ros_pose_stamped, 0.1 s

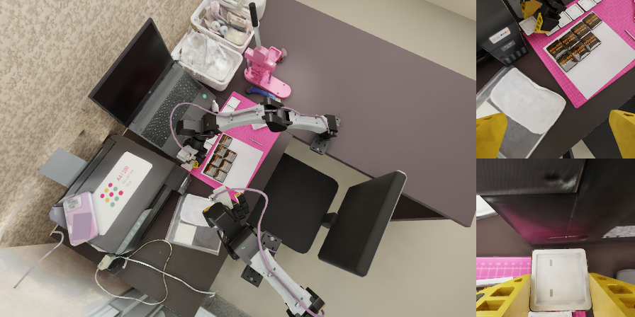R 462 116 56, 5 72 -69, 100 -2 5, 48. L 230 204 224, 49 -36 -79, -58 -82 2, 94. Camera 145 247 1147, 13 -22 -97, -87 -49 0
right_pose: {position: {x: 0.4624, y: 0.1162, z: 0.0562}, orientation: {x: -0.650, y: -0.650, z: -0.297, w: 0.260}}
right_gripper: {position: 0.0480}
left_pose: {position: {x: 0.2302, y: 0.2042, z: 0.2241}, orientation: {x: 0.902, y: -0.285, z: 0.306, w: 0.105}}
left_gripper: {position: 0.0939}

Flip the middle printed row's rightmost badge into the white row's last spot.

right_pose: {position: {x: 0.4572, y: 0.1163, z: 0.0392}, orientation: {x: -0.655, y: -0.651, z: -0.277, w: 0.265}}
right_gripper: {position: 0.0381}
left_pose: {position: {x: 0.2288, y: 0.2059, z: 0.2293}, orientation: {x: 0.900, y: -0.286, z: 0.312, w: 0.102}}
left_gripper: {position: 0.0940}
